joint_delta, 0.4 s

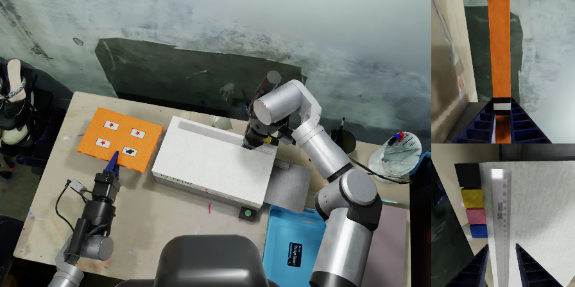R joints -78 -43 53 -62 -82 84 52, 498 -142 165, 4 14 -99, -95 31 1, 40. L joints 2 38 -23 -91 54 -25 21, 469 259 127, 99 -16 -1, 1 0 100, 18. Camera 76 -23 1221, 36 -2 -93, -2 -100 2

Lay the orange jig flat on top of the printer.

R489495496495495513507501 L500500501500500500500482
